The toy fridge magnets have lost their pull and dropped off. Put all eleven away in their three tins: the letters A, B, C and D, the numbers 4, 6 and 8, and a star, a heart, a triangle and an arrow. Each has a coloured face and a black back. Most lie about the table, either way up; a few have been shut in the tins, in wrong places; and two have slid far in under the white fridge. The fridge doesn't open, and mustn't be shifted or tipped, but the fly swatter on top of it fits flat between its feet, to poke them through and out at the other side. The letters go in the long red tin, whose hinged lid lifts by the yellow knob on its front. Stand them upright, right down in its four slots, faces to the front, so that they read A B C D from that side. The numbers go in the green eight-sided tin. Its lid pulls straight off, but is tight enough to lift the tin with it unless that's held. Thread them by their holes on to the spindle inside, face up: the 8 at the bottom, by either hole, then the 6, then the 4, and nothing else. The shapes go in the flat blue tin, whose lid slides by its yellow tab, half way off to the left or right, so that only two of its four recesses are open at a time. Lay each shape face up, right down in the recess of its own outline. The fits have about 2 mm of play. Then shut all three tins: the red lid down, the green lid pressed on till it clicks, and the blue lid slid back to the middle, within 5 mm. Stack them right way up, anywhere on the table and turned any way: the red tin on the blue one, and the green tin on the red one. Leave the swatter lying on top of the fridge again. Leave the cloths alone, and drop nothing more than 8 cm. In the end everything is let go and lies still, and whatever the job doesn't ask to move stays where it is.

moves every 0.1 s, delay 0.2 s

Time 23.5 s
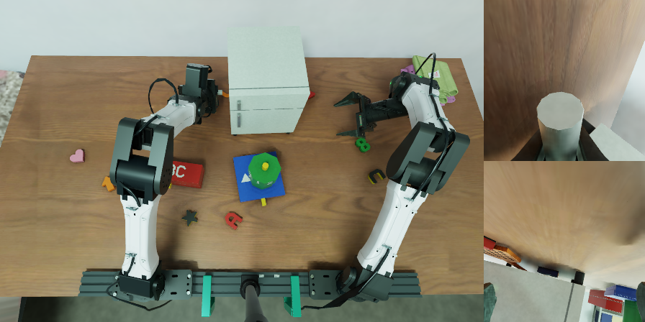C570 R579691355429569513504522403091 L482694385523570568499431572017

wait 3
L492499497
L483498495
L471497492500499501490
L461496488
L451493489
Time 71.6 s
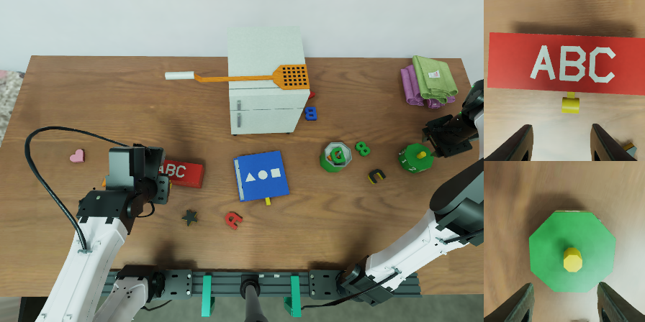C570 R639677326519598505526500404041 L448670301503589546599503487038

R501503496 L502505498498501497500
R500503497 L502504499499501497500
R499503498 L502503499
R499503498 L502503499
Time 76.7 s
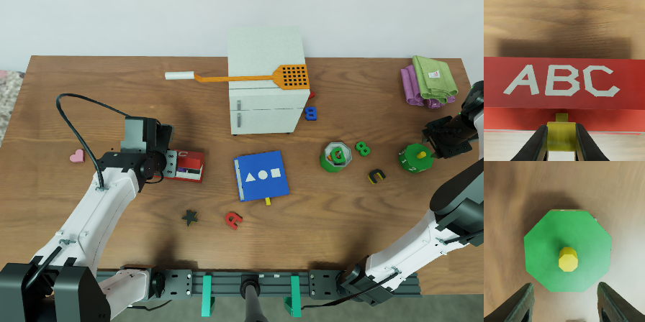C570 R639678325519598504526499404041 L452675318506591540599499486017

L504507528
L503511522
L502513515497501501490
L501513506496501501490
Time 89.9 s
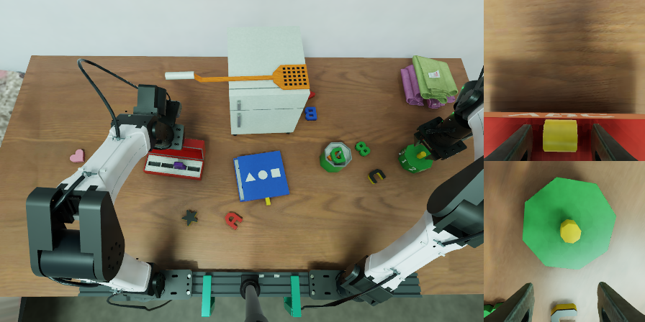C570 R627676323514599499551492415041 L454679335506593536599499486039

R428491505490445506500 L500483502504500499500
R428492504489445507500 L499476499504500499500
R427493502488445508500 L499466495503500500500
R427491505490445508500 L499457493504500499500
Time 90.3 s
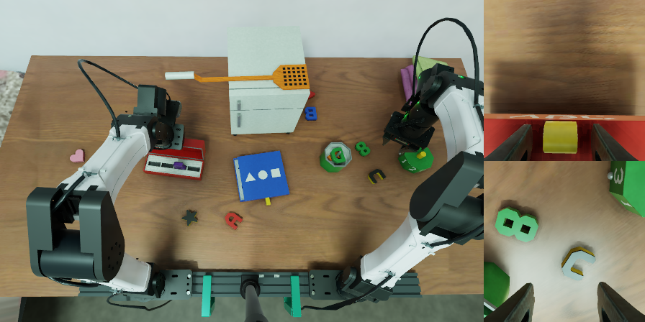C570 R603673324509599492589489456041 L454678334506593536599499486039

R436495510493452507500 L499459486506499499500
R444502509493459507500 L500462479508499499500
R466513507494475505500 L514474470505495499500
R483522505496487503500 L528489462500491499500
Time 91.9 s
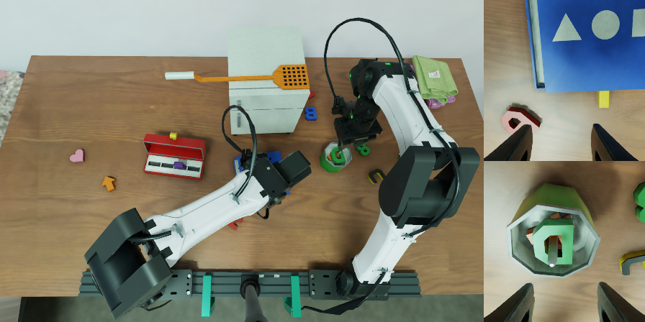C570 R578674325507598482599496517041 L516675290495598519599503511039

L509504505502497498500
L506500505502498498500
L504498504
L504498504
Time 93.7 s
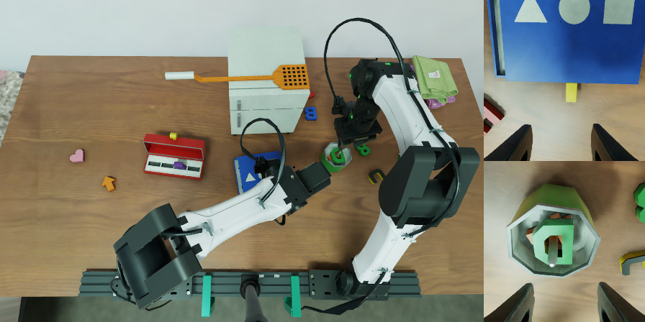C570 R578674325507598482599496517041 L521678289496598520599501516039

L501524499
L497524497
L493527494498501503500
L490530492497501504500
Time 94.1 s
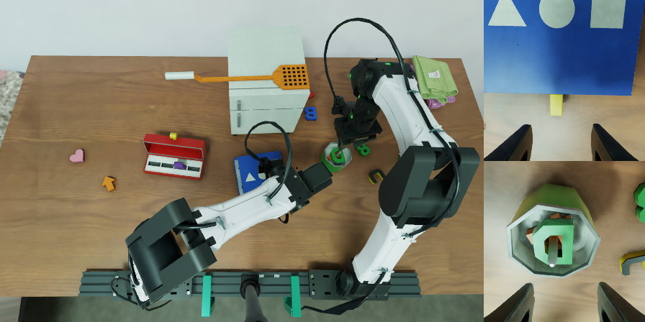C570 R578674325507598482599496517041 L525685291498598521599498516039

L489530492497501504500
L490526493497502504500
L491522493498502503500
L491515493498501503500
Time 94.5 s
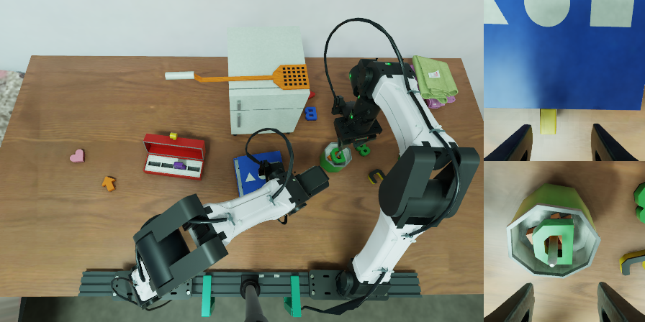C570 R578674325507598482599496517041 L525691291498598521599499516039

L489511492497501504500
L489509492497501504500
L490509492497502503500
L490508493498502503500
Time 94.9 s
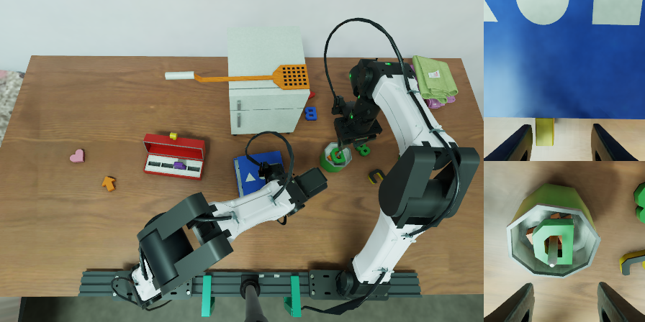C570 R578674325507598482599496517041 L525693292498598522599498516039

L490508492498501504500
L493505494498501503500
L496503496
L497503497
L498502498
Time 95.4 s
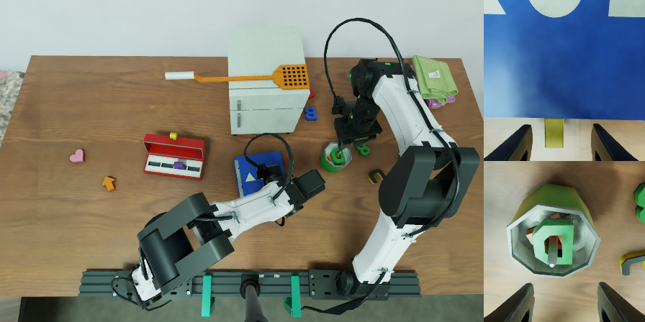C570 R578674325507598482599496517041 L524695291497598521599500516039

hold
hold
L500500499500501500467
L500500499500500500467
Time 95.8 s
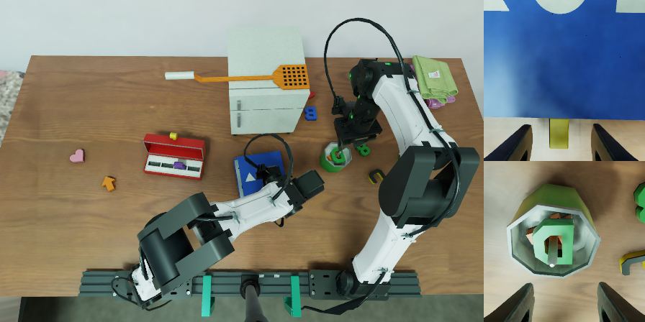C570 R578674325507598482599496517041 L523695290496598520599501515039

L500500499500500500486
L500500500500500499495
L500500500500500499495
L499500499499500500495
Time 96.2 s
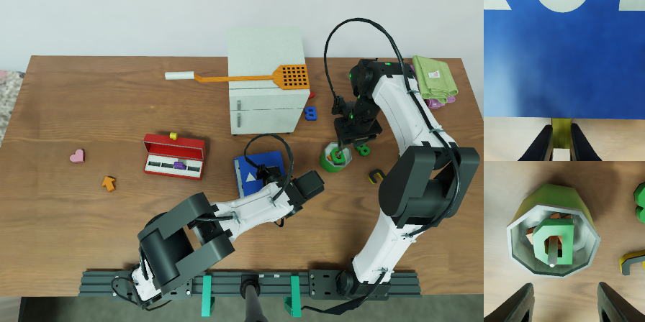C570 R578674325507598482599496517041 L523695290496598520599501515012

L500500499
L502500500
L510500501
L518500502
L529500504
L535500505
L532500504
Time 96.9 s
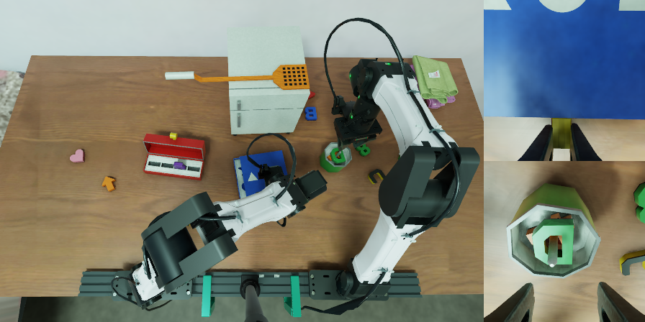C570 R578674325507598482599496517041 L527695291496598520599501515012

L528500504
L518500502
L511500501
L507500501
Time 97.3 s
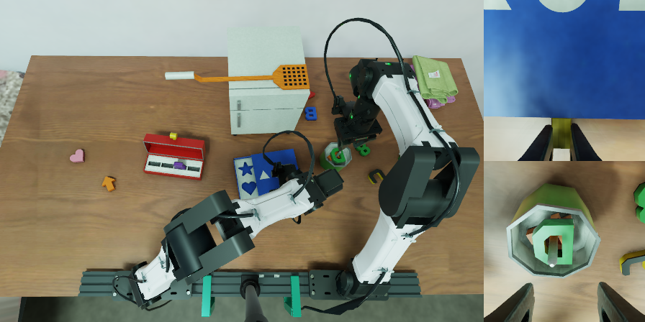C570 R578674325507598482599496517041 L535695292496598520599501515012

L507500501
L507500501
L505500500
L503500500
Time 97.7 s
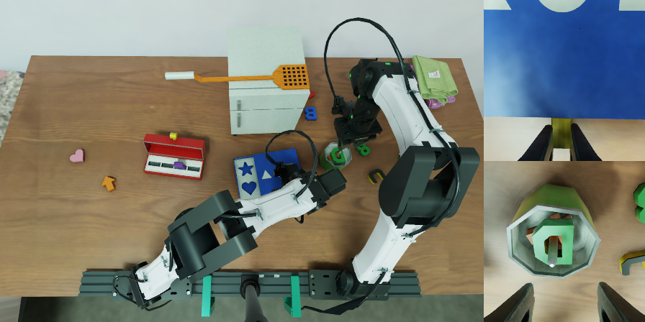C570 R578674325507598482599496517041 L536695292496598520599501515012

L502500500
hold
hold
L501500500500500499516
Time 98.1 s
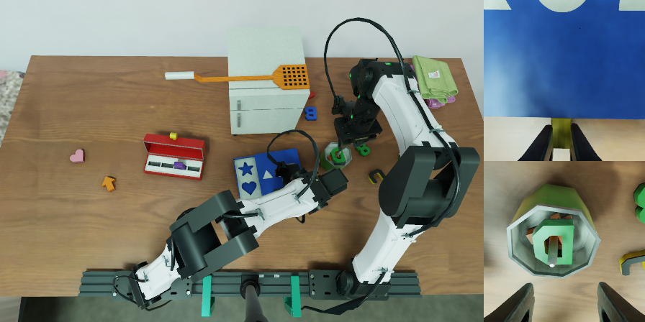C570 R578674325507598482599496517041 L536695292496598520599501515012

L501500500500500500516
L500500500500500500511
L501497502
L501495503
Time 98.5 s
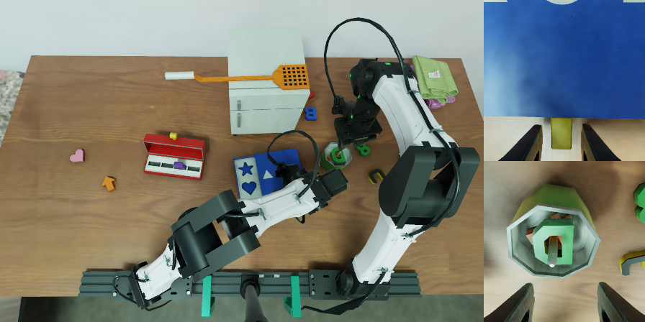C570 R578674325507598482599496517041 L536696291495598518599502515027

L501496503
L502494503
L503491504502500498500
L503482505502500498500
L502473505502500498500
L498461507501500497500
L494451509501501496500
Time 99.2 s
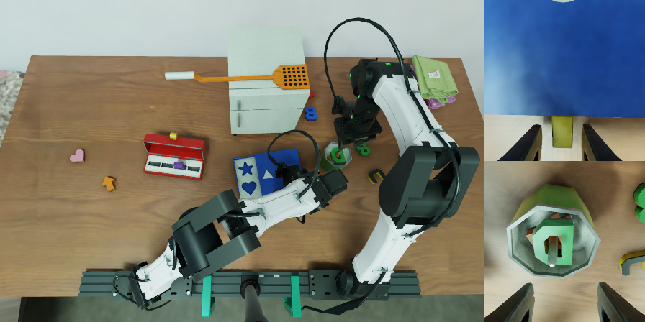C570 R578674325507598482599496517041 L536695291494598518599503515027

L473450520497503495500
L452454531493504494500
L443464535493501495500
L443475527493499497500
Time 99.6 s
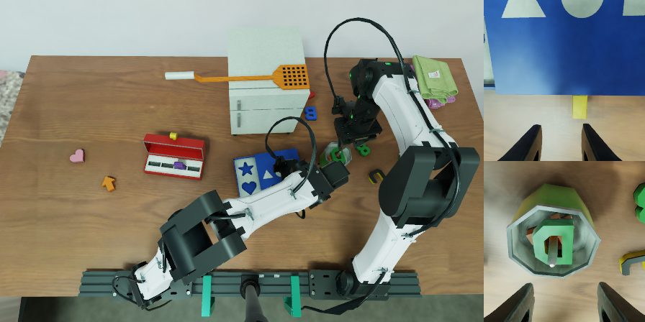C570 R578674325507598482599496517041 L529682296496599514599502514027

L466487511495501498500
L484494499496503499500
L494496494497503499500
L495496495
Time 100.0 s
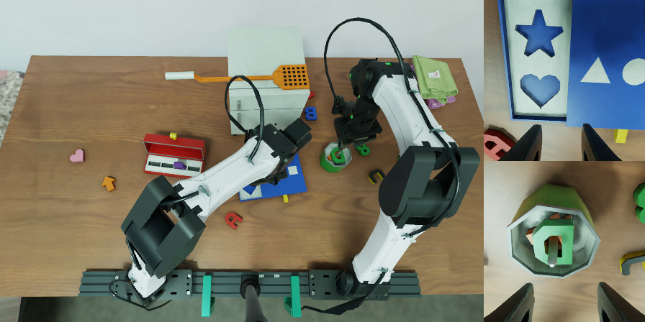C570 R578674325507598482599496517041 L516677304497600509599501516027

L495496497
L495496497
L495497497
L497497498
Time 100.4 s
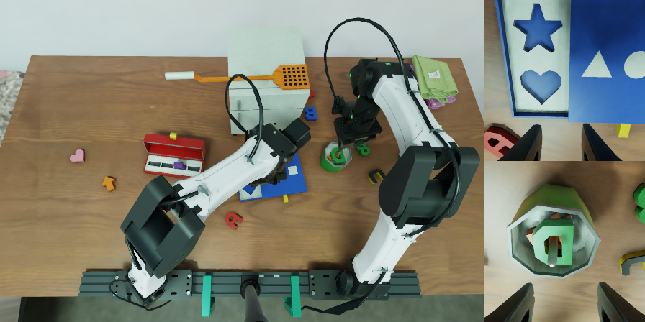C570 R578674325507598482599496517041 L516677303498600507599501515027

L498498500
hold
hold
hold
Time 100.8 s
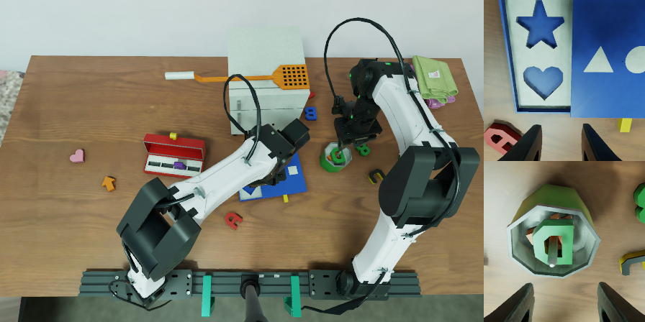C570 R578675325507598481599496517041 L515676303498600507599501514027

R496508499498500501500
R493515498496500502500
R491520498495501502500
R489521498495501503500
R491516498497500502500
R494512497
R496512496
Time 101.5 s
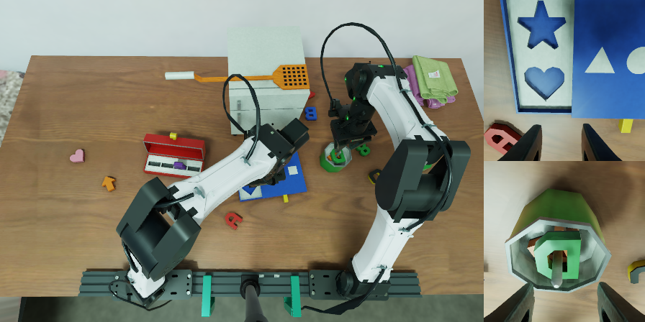C570 R576680325505597478599498516041 L515676303498600507599501514027

R496516494
R496517492497500501500
R496515492497500501500
R496511492
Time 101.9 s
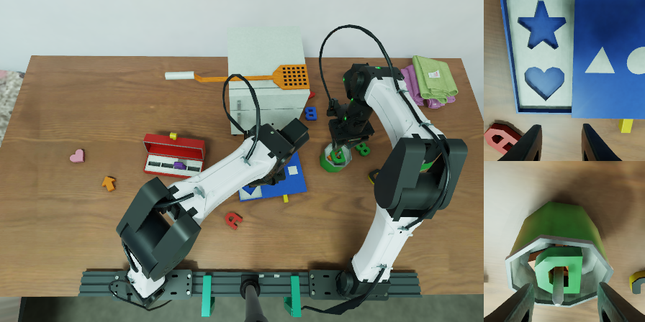C570 R576682327505598480599498515041 L515676303498600507599501514027

R496508492497499501500
R497508491497499501500
R496507491497499501500
R496506491497499501500
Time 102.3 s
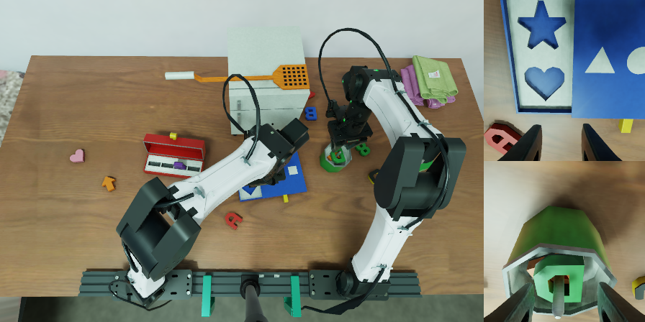C570 R576683327505598481599498515041 L515676303498600507599501514027

R497504494
R498502497
hold
hold
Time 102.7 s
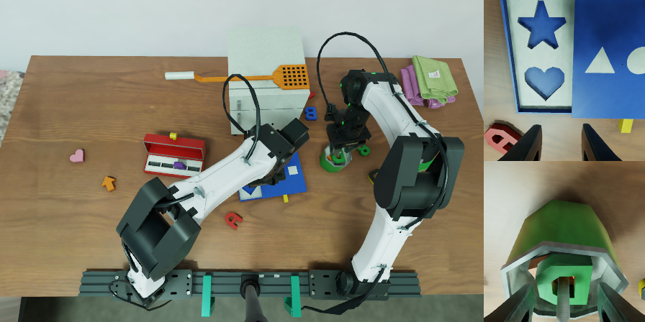C570 R576685325504597478599499515041 L515676303498600507599501514027

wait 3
R500501499
R500502498
R500503498
R500504500502499500500
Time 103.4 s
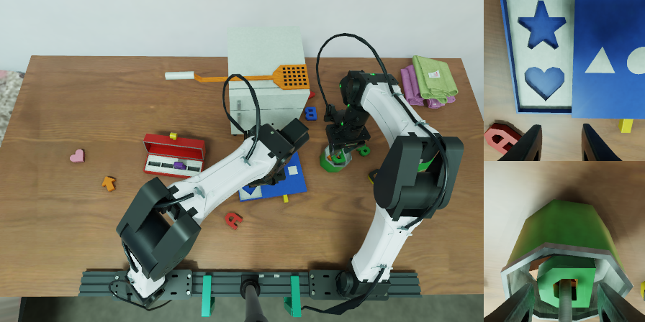C570 R575686324504597478599499515041 L515676303498600507599501514027

R500503502
R499502502502499500500
R500498502
R500498501
